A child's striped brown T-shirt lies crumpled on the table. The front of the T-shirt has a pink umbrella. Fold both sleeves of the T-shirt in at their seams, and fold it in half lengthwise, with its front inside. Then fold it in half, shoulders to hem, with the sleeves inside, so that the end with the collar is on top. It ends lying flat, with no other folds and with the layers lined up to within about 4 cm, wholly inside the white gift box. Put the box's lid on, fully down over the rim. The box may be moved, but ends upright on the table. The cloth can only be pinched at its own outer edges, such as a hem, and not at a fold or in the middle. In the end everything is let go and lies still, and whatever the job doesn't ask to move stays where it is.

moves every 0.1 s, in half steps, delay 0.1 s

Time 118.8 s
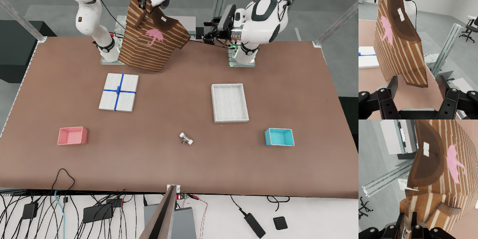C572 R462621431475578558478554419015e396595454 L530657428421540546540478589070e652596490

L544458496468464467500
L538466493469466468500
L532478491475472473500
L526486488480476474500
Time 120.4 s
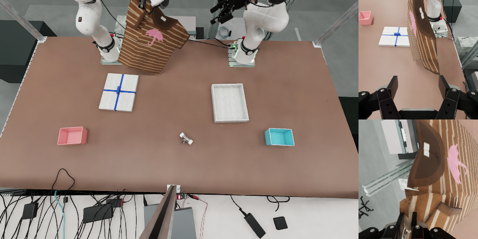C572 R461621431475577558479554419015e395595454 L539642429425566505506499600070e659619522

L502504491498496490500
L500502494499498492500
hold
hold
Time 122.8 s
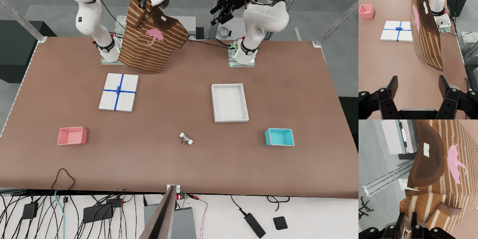C572 R462621432475577559479555419015e395595454 L539642427429570503504500600070e656618522

hold
hold
hold
hold
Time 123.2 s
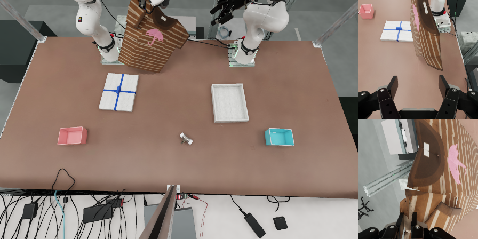C572 R462621432475577559478555419015e395595454 L539642427429570503504500600070e656618522

hold
hold
hold
hold
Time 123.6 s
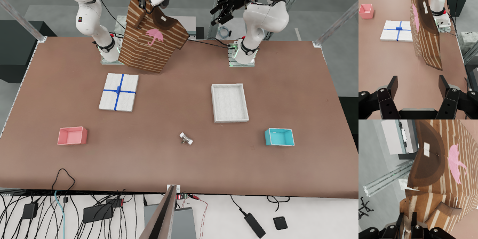C572 R462621432475577559478555419015e395595455 L539642427429570503504500600070e656618522

hold
hold
hold
hold
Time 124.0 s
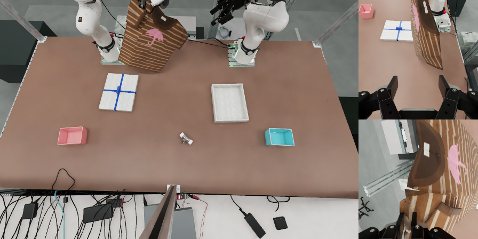C572 R462621432475577559478555419015e395595455 L539642427429570503504500600070e656618522

hold
hold
hold
hold
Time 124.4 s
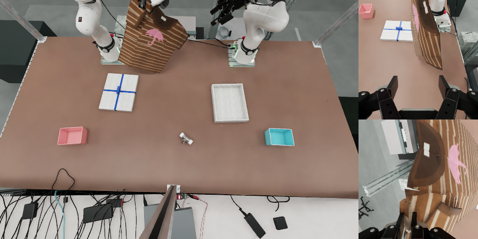C572 R462621432475577559478555419015e395595455 L539642427429570503504500600070e656618522

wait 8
L489508512496494505500
L479516524493488508500
L461528545489478512500
L446536565488470516500
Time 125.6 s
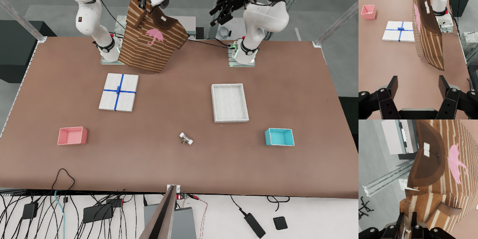C572 R462621432475577559478555419015e395595455 L538644427428569500502502600070e657620523

L459532560491470516500
L463534558490468518500
L463534555487466521500
L464530548490470518500
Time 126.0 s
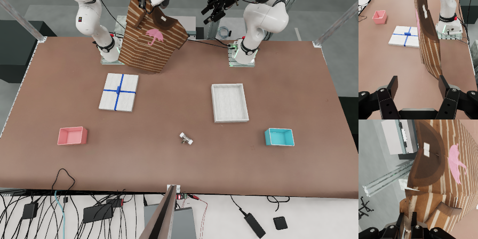C572 R462621432475577559478555419015e395595455 L530649436424564486489508599070e661632530

L460536552489468519500
L457536555489466519500
L462532547490470518500
L459536547490468518500e512568513
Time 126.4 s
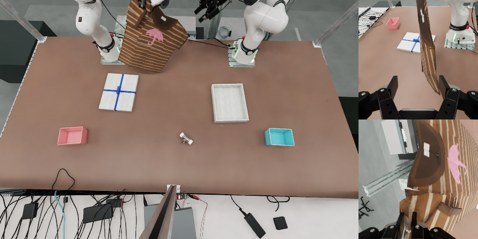C572 R462621432475577559478555419015e395595455 L523653444423556470473514595070e663646535

L458536543490466521500e505558512
L453540536493474518500
L447544531497482513500
L442544508502490507500e444464515
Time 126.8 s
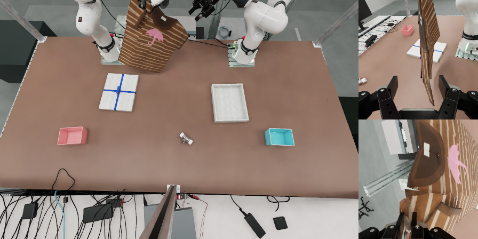C572 R462621432475577559478555419015e395595455 L517658450424546454457518589070e664654537

L438544492505494504500e426438515
L447540485508496499500
L446546482511500496500
L448544484512502495500
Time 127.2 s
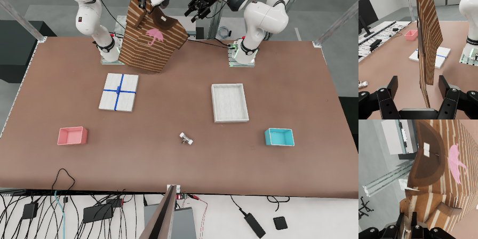C572 R462621432475577559478555419015e395595455 L512660449424541449453519586070e659653539

L450544488511502496500
L454542489511502496500
L461536496510502498500
L466534497508502497500
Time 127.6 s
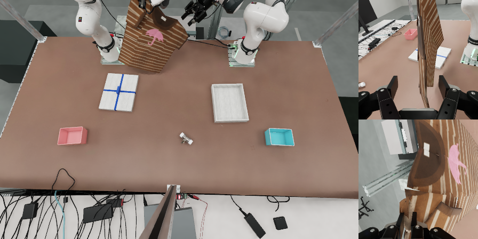C572 R462621432475577559478555419015e395595455 L508663446424542450453519586070e652648540

L469532499508502497500
L467534498508502497500
L467534495510502498500
L467534495510502498500
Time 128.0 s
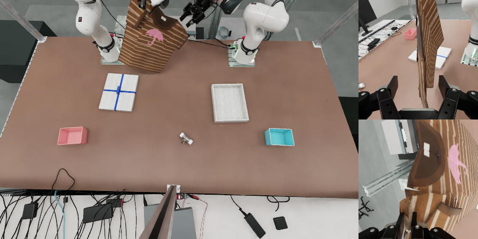C572 R462621432475577559478555419015e395595455 L506664445424542450453519586070e648647541

L471532496510500498500
L476530500510500498500
L479528503510502498460
L480526504510502498460
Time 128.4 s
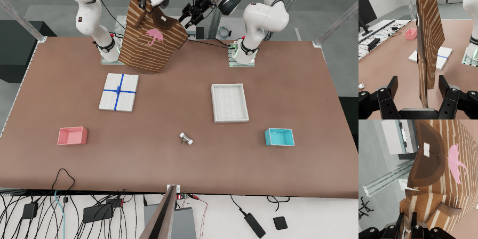C572 R462621432476577559478555419015e395595455 L504665444424542449453519586070e645646541

L482526506510502498460
L482526506510502498460
L485524502510502498460
L489516501507500498471
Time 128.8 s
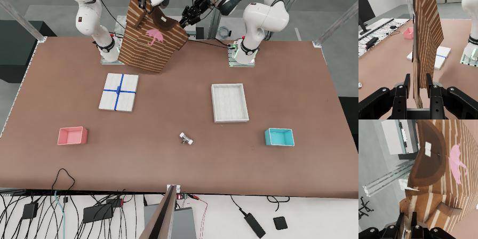C572 R462621432476577559479555419015e395595455 L503666445424543451454518587025e644645541

L493508499504500498480
L497504500501500498489
L500500503500500500489
L503498503497500500489
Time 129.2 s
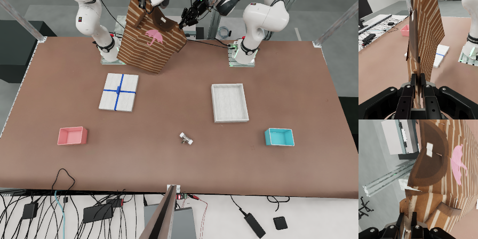C572 R462621432476577559479555419015e395595455 L501668445425545452454515587011e642642540

L504496501
L504498501
L504498501
L504498501
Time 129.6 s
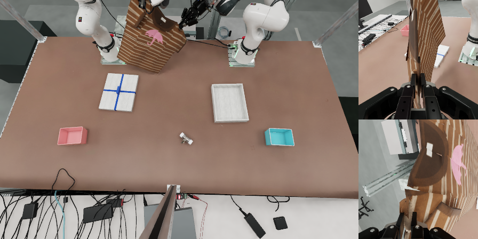C572 R462621432476577559479555419015e395595455 L501668445425545452454515587011e642641540

L504496501
L504496501
L504496501
L504496501
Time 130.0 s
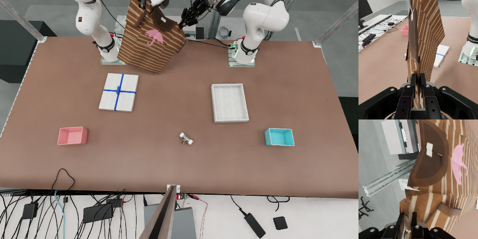C572 R462621432475577559478555419015e395595454 L501668445425545452454516587011e642641540

L503496500
L504496498
L505498497
L505498497
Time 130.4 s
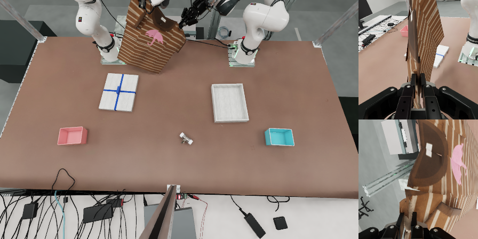C572 R462621432475577559478555419015e395595454 L501668445424545452454516587011e643642540

L504500498
L504502498
L503504500
L500506500
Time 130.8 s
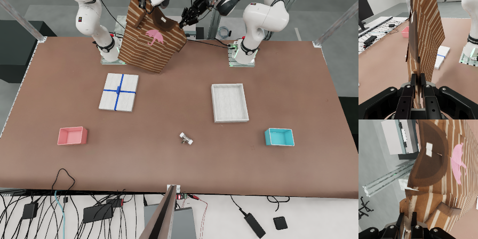C572 R462621432476577559478554419015e395595454 L502667445424544451454517587011e643643541

L499504502
L499504502
hold
hold
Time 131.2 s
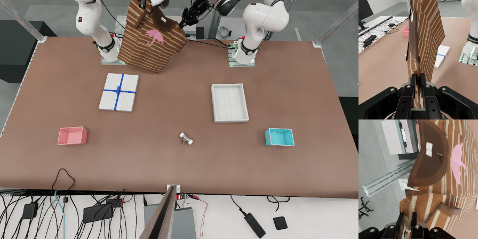C572 R462621432476577559478554419015e395595454 L502668445425544452454517587011e643643541

hold
hold
hold
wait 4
L500498500500500500534
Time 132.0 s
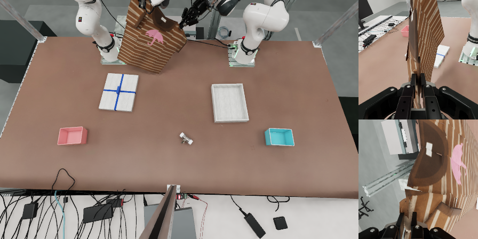C572 R462621432476577559478554419015e395595454 L502668445425545452454516587011e643643541

L500498500500500500534
L500498500500500500534
L500498500500500500524
L500498500500500500512
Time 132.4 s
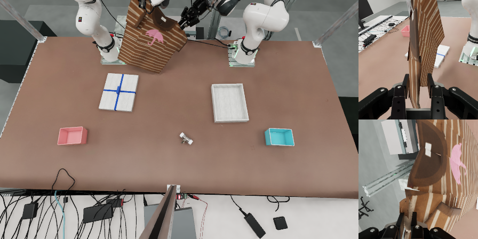C572 R462621432476577559478555419015e395595454 L502668445425545452454516587039e643643541

hold
hold
hold
hold
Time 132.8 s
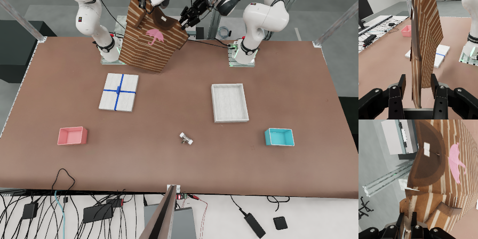C572 R462621432476577559478555419015e395595454 L502668445425545452454516587045e643643541

hold
hold
hold
L497504497
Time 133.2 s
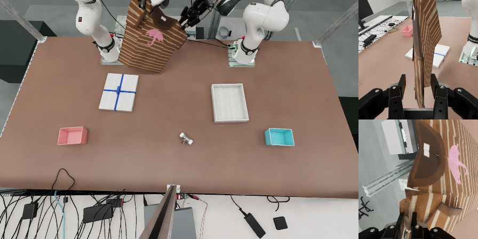C572 R462621432476577559478555419015e395595454 L502668445425545452454517587045e643643541

L495510496
L494516495
L494516495
L494520492
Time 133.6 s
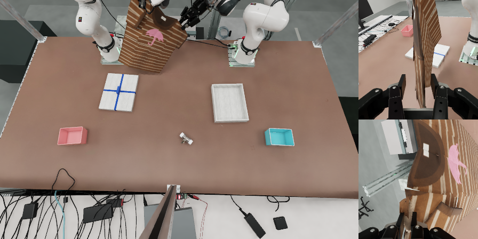C572 R462621432476577559478555419015e395595454 L502668445425545452454517587045e643643541

L492522491
L492518491502502501460
L491512492500502500460
L492506493499502502460
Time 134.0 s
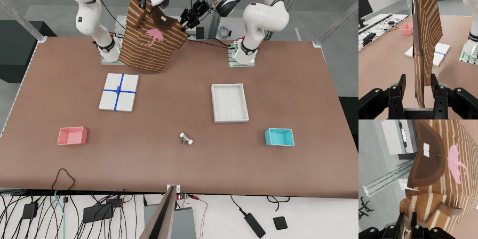C572 R462621432476577559478555419015e395595454 L502671444425545452453516587038e642643541

L493504496499502502470
L491504498499502502486
L491504498499502502488
L491504498499502502488
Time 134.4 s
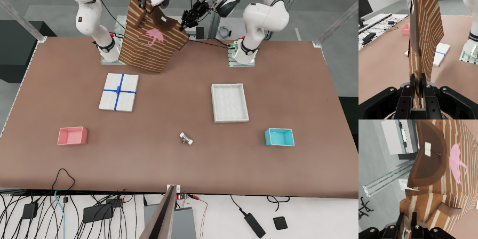C572 R462621432476577559478555419015e395595454 L502671444425545452454516587013e642643541

L491502498499500502488
L493500499
L494498500
L499496502
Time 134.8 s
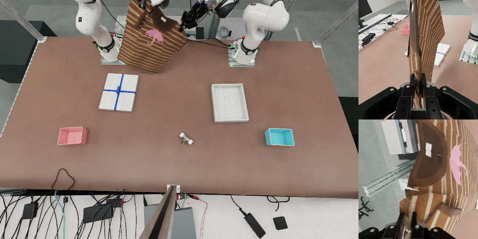C572 R462621432476577559478555419015e395595454 L501672443425545452454516587013e640644541

hold
hold
hold
hold
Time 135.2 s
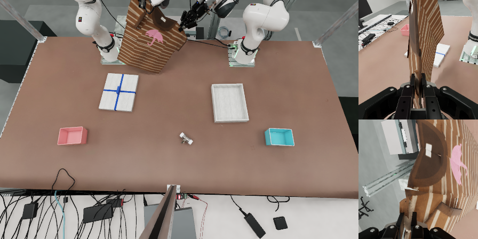C572 R462621432476577559478555419015e395595454 L500671444425545452454516587013e640644541

hold
hold
hold
hold
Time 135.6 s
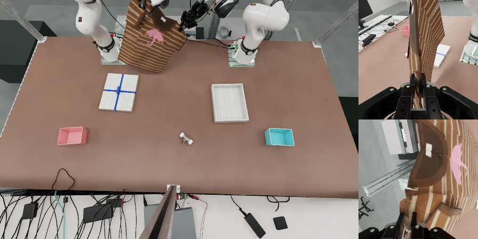C572 R462621432475577559478555419015e395595454 L500671443425544452454516587013e640644541

hold
hold
hold
hold
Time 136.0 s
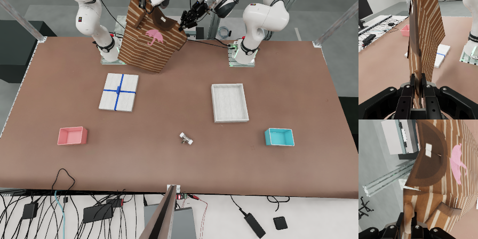C572 R462621432475577559478555419015e395595454 L500671444424544452454516587013e640644541

hold
L503502497
L503502497
L503502497
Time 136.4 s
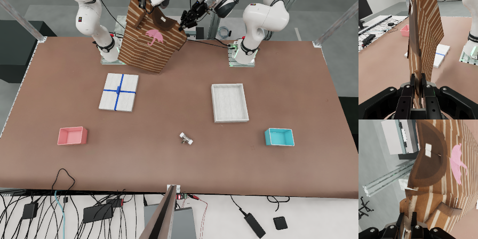C572 R462621432475577559478555419015e395595454 L500671444424544452454516587013e640644541

hold
hold
hold
hold
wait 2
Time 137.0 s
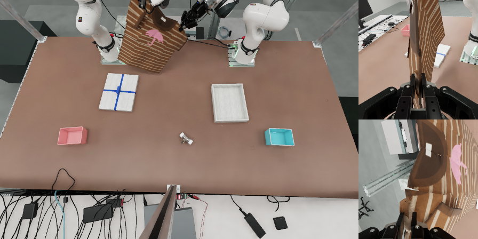C572 R462621432475577559478555419015e395595454 L501671443425544452454516587013e640644541

hold
hold
hold
hold
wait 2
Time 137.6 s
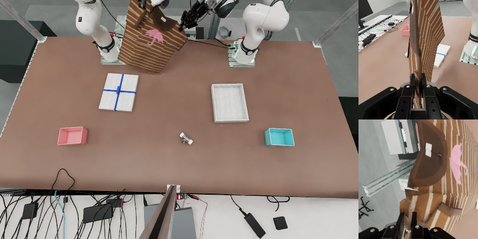C572 R462621432475577559478555419015e395595454 L501671443425544452454516587013e640644541

hold
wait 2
R501504496 L505498491507506495490
R502506494501500498490 L510494482514512493490
R506510490504498495490 L519486466523522488490
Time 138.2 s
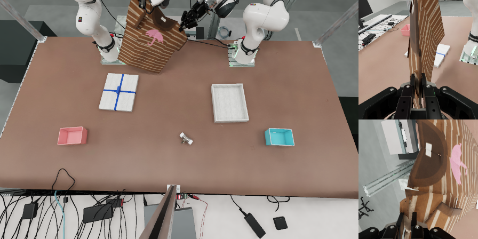C572 R462621432475577559478555419015e395595454 L501671443424545453454515588013e640643541

R509514487505498494490 L524480454530532487490
R512518484508496494490 L528480447536538483490
R516520482509498492490 L528486440538540480490
R516520482509496492490 L525490434540540479490
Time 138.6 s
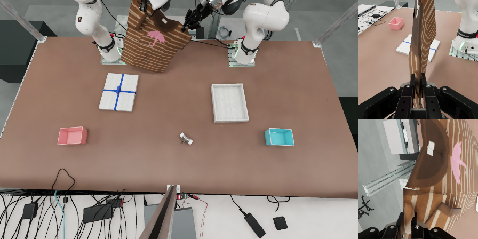C572 R462623430476576560480557420015e396595454 L506667438422555470468505594013e640636538

R516520482508496491490 L522490429541538480490
R517518483508496491490 L517484425541538480490
R517516483508498491490 L512476423540540482490
R517516483508498491490 L506468420540540484490
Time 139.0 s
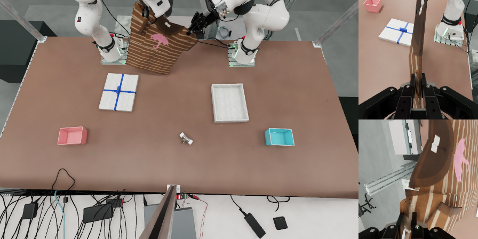C572 R464626427477574563484561423015e399597452 L513666432426567497485488598013e635618527

R516516482508498491490 L504464413540540484490
R517516480506498490490 L505464409540540484490
R517516480506496490490 L508462406542540486490
R519516482506496490490 L509462402540540487490
